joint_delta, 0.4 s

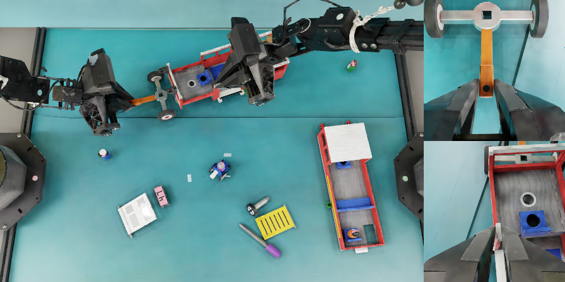R joints -36 20 22 79 38 -117, 192 -1 96, -17 76 -62, 96 28 7, 4. L joints 46 1 64 54 -24 -29, 176 196 38, 20 -65 -73, -96 -28 -1, 12. Camera -149 8 809, 29 1 -96, 0 -100 -1

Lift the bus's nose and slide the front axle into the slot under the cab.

R500498511504499498496 L500500500500500500488
